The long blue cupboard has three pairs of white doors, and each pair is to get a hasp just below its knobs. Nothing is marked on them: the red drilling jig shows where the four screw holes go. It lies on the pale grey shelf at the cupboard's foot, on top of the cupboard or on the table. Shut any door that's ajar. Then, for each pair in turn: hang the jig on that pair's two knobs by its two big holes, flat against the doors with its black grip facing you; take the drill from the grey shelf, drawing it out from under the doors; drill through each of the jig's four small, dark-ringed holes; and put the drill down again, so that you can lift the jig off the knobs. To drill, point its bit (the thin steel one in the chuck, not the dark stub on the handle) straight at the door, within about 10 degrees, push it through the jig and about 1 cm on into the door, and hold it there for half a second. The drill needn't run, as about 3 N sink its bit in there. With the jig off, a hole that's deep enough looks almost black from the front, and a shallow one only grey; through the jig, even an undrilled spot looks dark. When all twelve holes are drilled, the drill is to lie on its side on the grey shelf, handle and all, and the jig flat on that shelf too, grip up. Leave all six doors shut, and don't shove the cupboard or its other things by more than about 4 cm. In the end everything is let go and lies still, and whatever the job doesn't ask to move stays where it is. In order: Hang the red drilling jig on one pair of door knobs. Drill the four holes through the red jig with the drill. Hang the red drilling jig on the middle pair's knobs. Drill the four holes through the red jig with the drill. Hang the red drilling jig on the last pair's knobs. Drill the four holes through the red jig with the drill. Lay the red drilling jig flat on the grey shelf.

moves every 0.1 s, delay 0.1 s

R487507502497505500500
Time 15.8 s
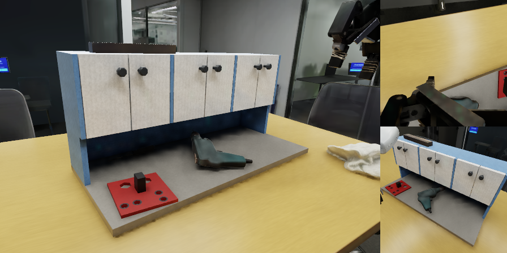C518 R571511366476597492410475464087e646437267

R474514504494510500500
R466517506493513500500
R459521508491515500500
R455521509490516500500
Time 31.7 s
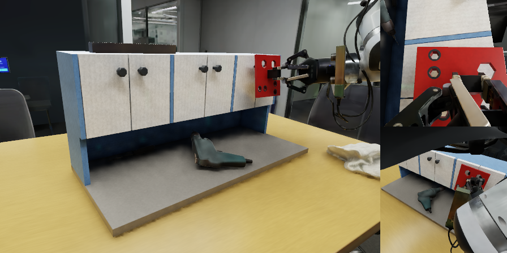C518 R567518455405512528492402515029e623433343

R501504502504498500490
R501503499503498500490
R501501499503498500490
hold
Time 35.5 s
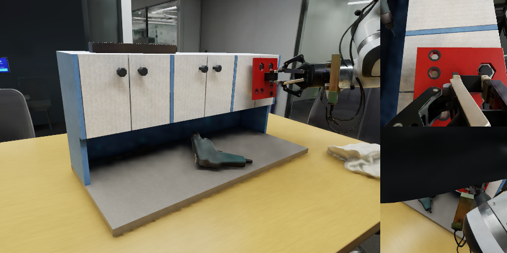C518 R565521459404509527493401510029e623437350

hold
hold
hold
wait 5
R499500501501501500490
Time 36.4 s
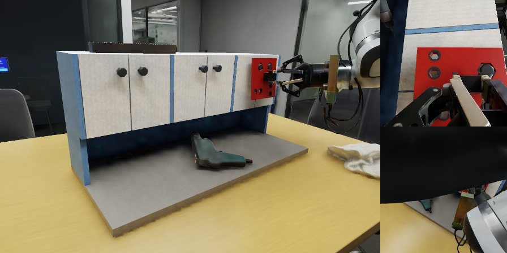C518 R565522460404509527493401510029e623437350

R497501504503501502490
R496501506505500504490
R494502507506499505490
R492502508506499506490
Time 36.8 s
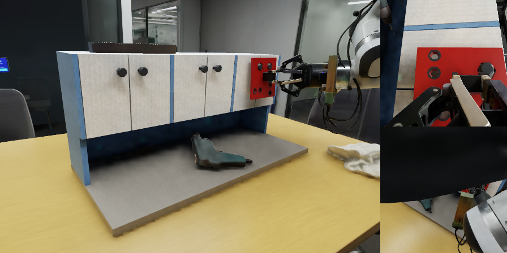C518 R565522461405508529494400507029e623437351

R491502509507498506490
R492502509506498506490
R494501507504497505490
R495499504502497504490
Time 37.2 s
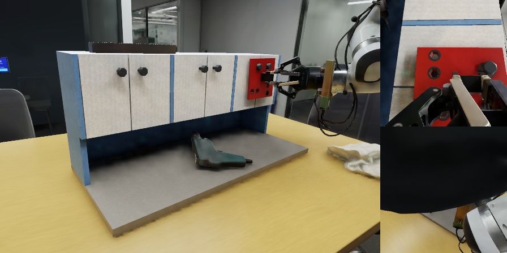C518 R563523463405504530496400503029e622439353

R495500503502497504490
R495501502502498504490
R495502502502498504490
R495502501501498504490
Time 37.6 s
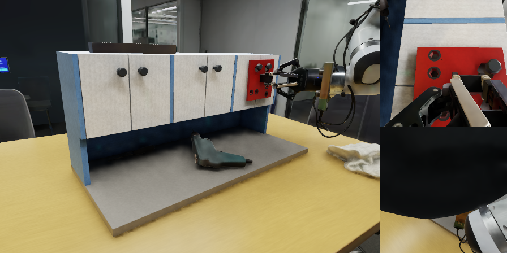C518 R563524464405504530497400502029e622440355

R496502501501498503490
R496501501501498503490
R496501501501498503490
R496501501501498503490
R496501501501498503490
R497501501501498503490
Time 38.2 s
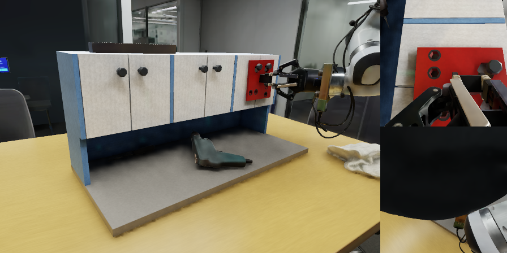C518 R563524464404503529498400502029e622441355

hold
hold
hold
hold
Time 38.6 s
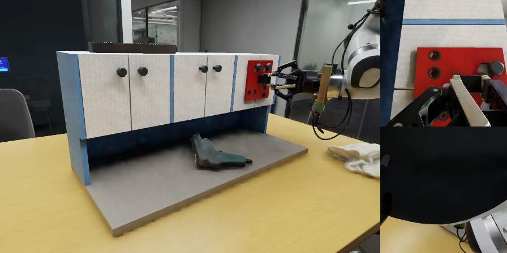C518 R562524464404500528500400501029e623442357

hold
hold
R501499500500500499516
R501499500500500499516
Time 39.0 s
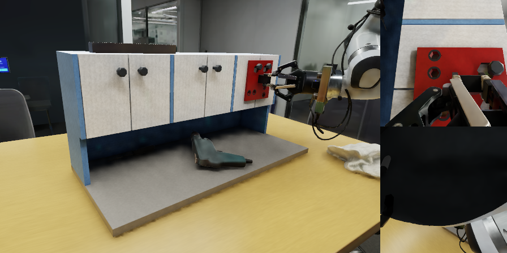C518 R562524464404500528500400501029e623442357

R501499500500500499516
R501500500499500499509
R500502498
R500502497
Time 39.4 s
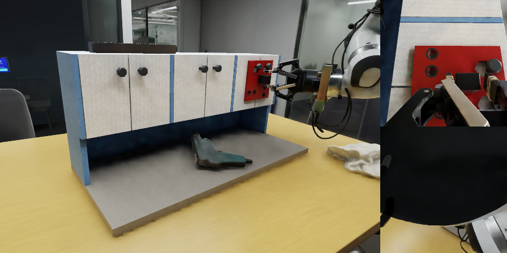C518 R562524464404500528500400500045e623442357

R499502497
R499502497
R499502497
R500502498
R500501498
R506500490500508500500
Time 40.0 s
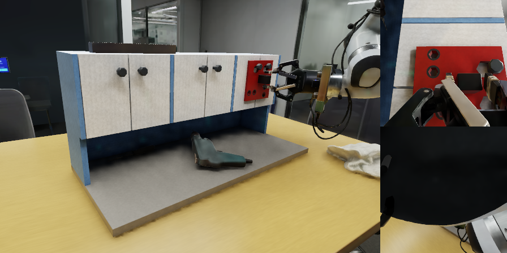C518 R562524464404501528500400501045e623442357

R513500482500516500500
R512500468500521499540
R509499455500522496540
R505496457500517496539
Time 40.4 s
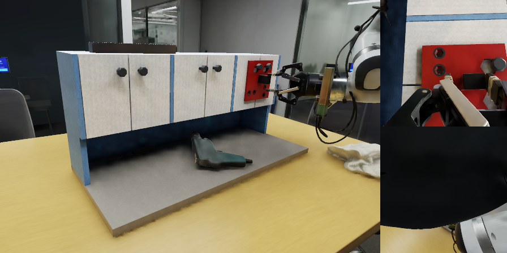C518 R565527461408502539500400504053e623438352

R495499462497506491529
R487503470494496487520
R481508477492491484510
R476511481490488483500
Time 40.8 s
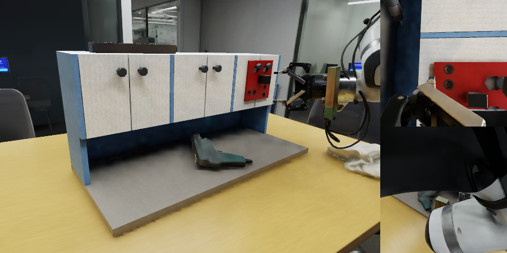C518 R564529450411513544490401509086e621432341

R474513483489487481500
R474514486489487480500
R474513488490488479500
R474513489491489479500
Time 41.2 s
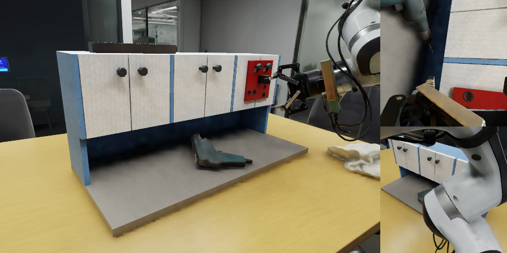C518 R557535443411536528468407517087e619430337

R474513488493491478500
R475514487494491477500
R474514487495492477500
R474514486495492476500
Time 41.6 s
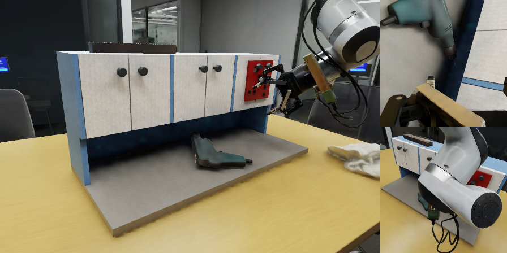C518 R550540438420558515444419519087e616429335

R474515487497493476500
R473515486498493476500
R473516486500494476500
R472518486501494476500
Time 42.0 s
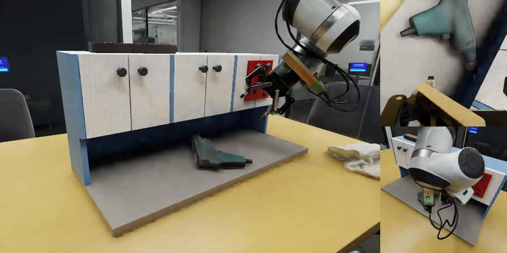C518 R543545433438578508423438516087e612429334

R471520487503494476500
R470523487505494476500
R468527487506494476500
R466529488507494477500
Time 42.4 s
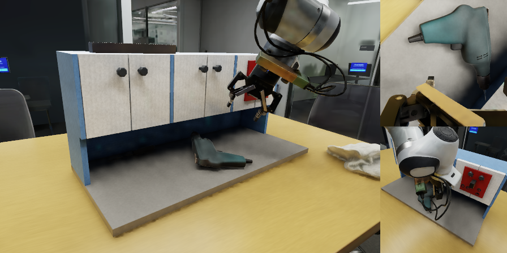C518 R535549428460591509409459507087e607430332

R466531490509494478500
R468530494509494481500
R474527498507495485500
R478524502506496488500
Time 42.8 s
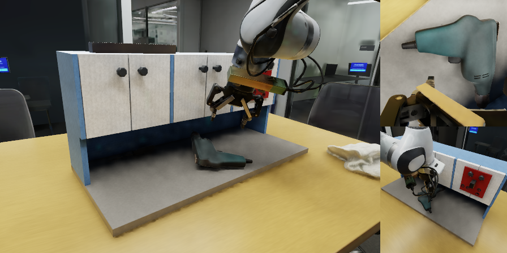C518 R525555422479596517402479497087e601432334

R483521505505496490500
R486519506504497491500
R489517506504497493500
R491515506503498494500
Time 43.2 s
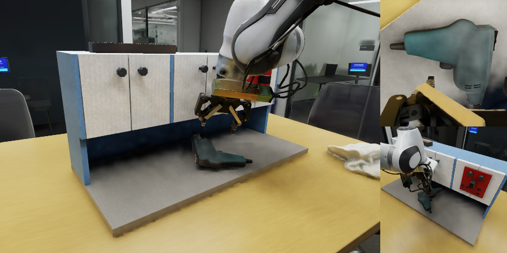C518 R519559421486597522401488492087e596434335

R493514506502498494500
R493513505502498494500
R494513505502498494500
R494513504502499494500
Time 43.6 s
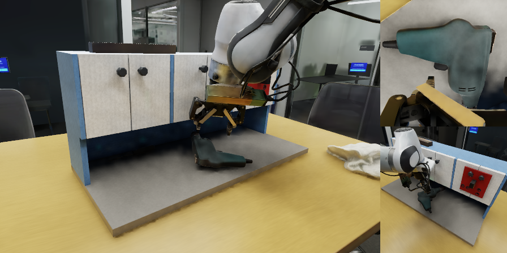C518 R516561421489596525401492489087e593436336

R496512504501499495500
R499510505500500496500
R502509506500500496500
R503508506500500496500
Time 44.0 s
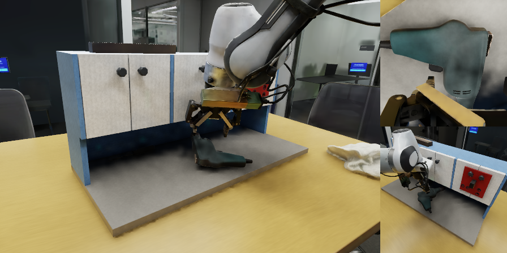C518 R514563420490596527401493487087e591437336

R503507505500500496500
R503507504500500497500
R503507503499501497500
R502505502
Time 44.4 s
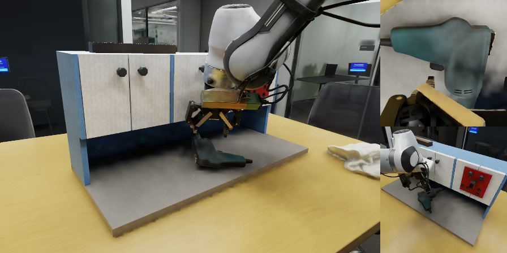C518 R514563421491596527401495487087e590437336

R501503501
hold
hold
hold
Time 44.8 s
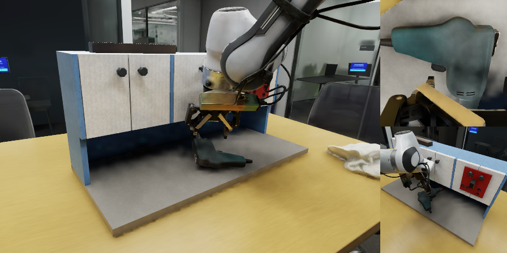C518 R514565422493596527401497488087e589438337

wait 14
R498508504501500500500
R495516508502499501500
R492525512
R489531516504499501500
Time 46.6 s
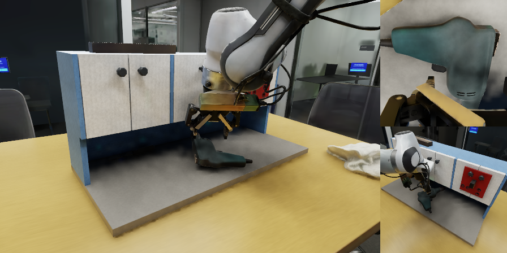C518 R515566422494596527401497488087e588439337

R489527516504499501500
R488526517503499501500
R488524516503499501500
R489518515503499501500
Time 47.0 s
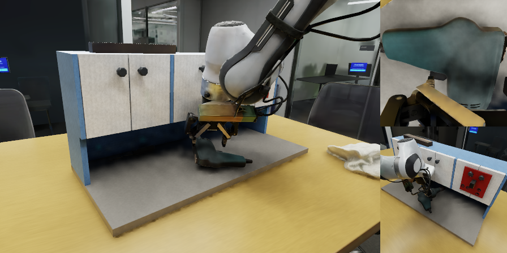C518 R514572424493596527401496489087e585442340

R490518514
R491517513
R491516512502498500500
R491516512
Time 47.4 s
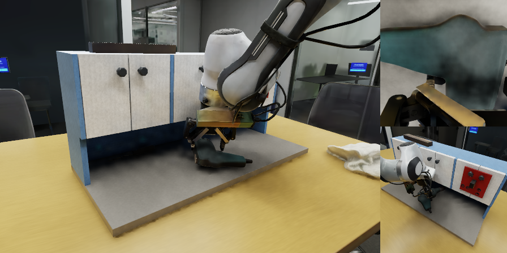C518 R513576425493596528401496489087e583444342

R491516512
R492517511
R493517510
R493515509
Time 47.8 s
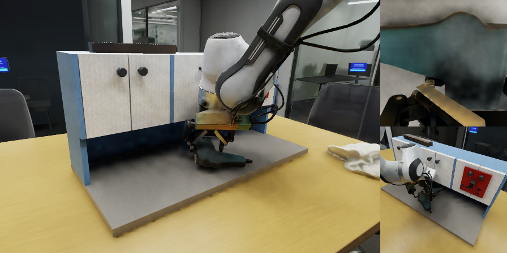C518 R513578426494596528401497489087e582446343

R493513507
R493510506501498501495
R493509506501498501495
R493509506
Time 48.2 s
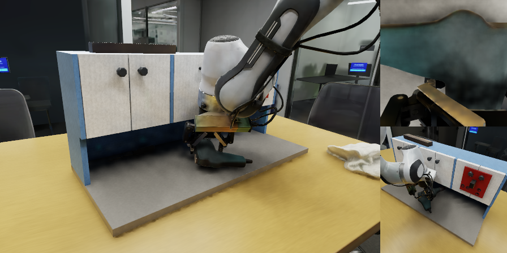C518 R513579427494596528401497489084e581447344

R493508505
R495506504
R497503503
R499499502
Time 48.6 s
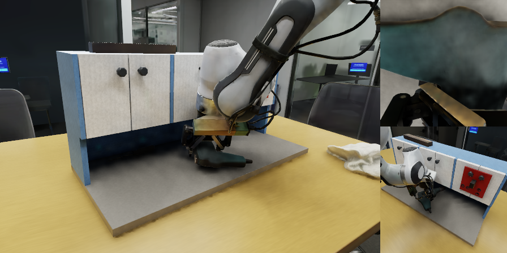C518 R511582428493596528401496488082e579449345

R500497501
R501496500
R502497500
R502498499500500500493
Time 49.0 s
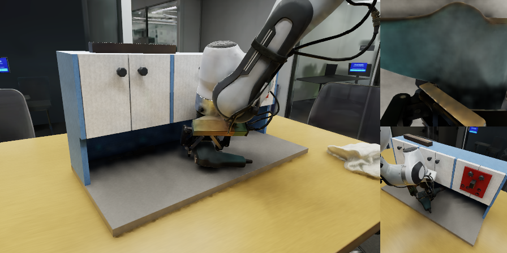C518 R510582429492595529401496487082e579449346

R502498498500500500493
R501497498500500500488
R501497498500500500493
R501497498500500500488
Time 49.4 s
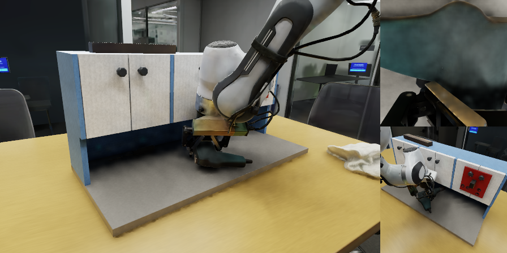C518 R511582429492595529401496487071e579449346

R499498497500500500493
R499498497500500500460
R499498497500500500460
R499498497500500500460
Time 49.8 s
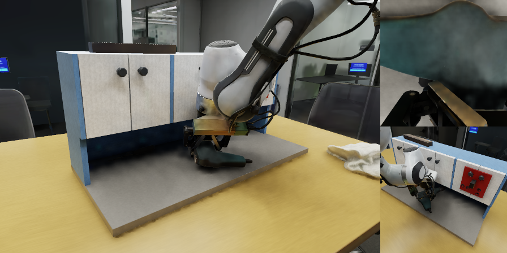C518 R511582429492595529401496488068e580449346

R499498497
R499498497
R499498497
R499498497
R500498497
R500498498
R500498499
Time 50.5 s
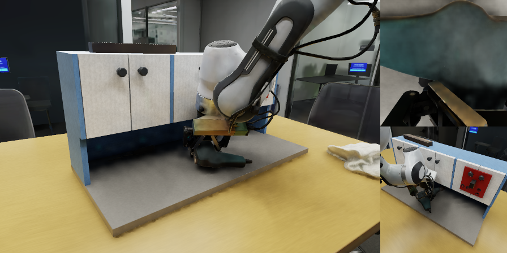C518 R511582429492596529401496487068e579449345

R501498500
R501498500
R501498500
R503491498
R504484496
R510477493500500500490
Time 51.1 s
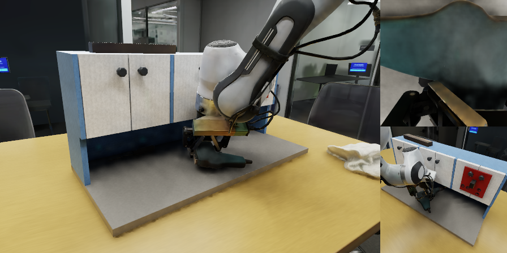C518 R511582427492596528401496487068e580448345

R516469491500499500490
R528469489500497500490
R539471486500494499490
R539476488500494499490
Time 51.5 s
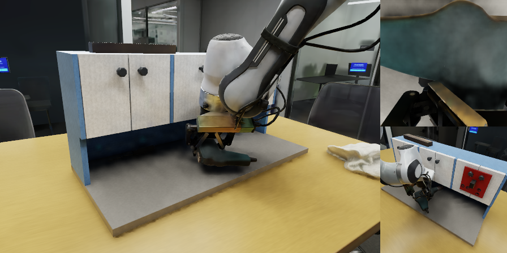C518 R514578423492596527401496485068e583444342

R543479488500493499490
R544480488501492500490
R538481491501492501490
R539480490501491501490
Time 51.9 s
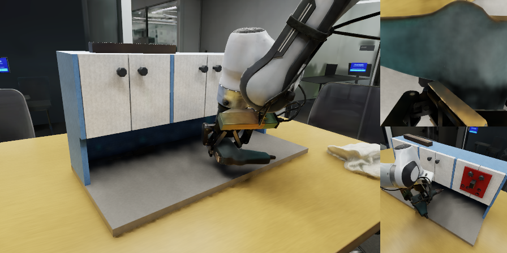C518 R526575417493597525402498479068e590438338

R540479489501491501490
R534479491501492501490
R535478490501492502490
R534478490502492502490
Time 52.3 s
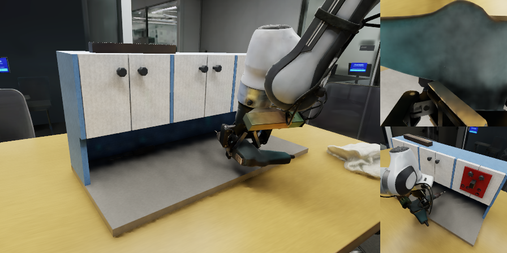C518 R537574412492597523404499472068e598433334

R532478492502493502490
R522480497502495502490
R518481499502496502490
R514481502502496502490
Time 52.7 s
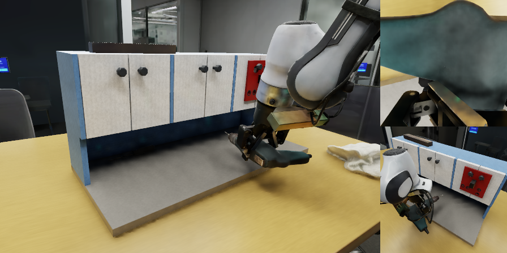C518 R547572407492597522406500466068e604430330

R513482504502496503490
R512482506502497503490
R510483507503497503490
R508483508503497502490
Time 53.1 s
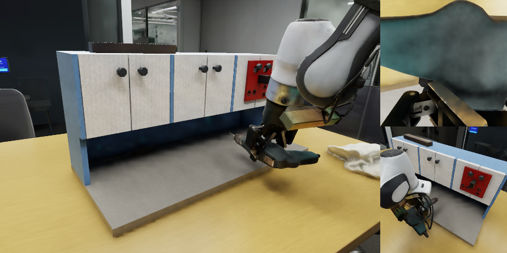C518 R551571404491597520407499463068e607428327

R507483509503498502490
R506483509503498502490
R506483510503498502490
R504484512503499503490
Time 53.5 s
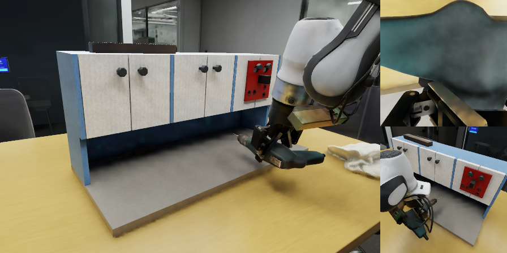C518 R554571403491598520408499460068e609427326

R502484513503499503490
R500485515503500503490
R499485515503500502490
R498485516503500502490
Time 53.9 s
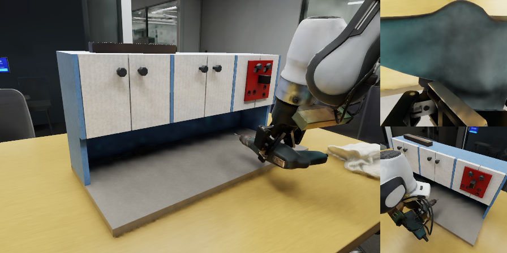C518 R555570402490598520409499460068e610427324

R498485516503500502490
R498487515503500502490
R498490512
R497495507
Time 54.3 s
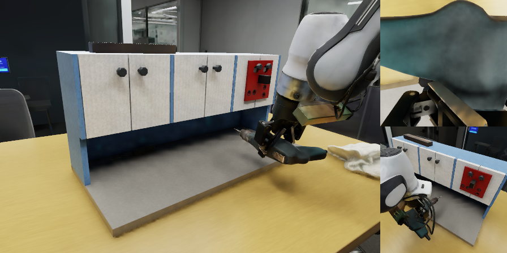C518 R555567404489597522409498460068e611426324

R497499503
R498502500
R499503499
R500503500
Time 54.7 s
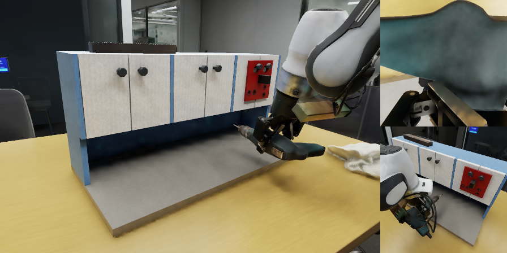C518 R555566406488597523409498459068e611426323

R500503500
R500503500
R503502502e499501502
R509497509499499499490e502500500
R518489518499497497490e506499497
R529479527499495496490e511497493
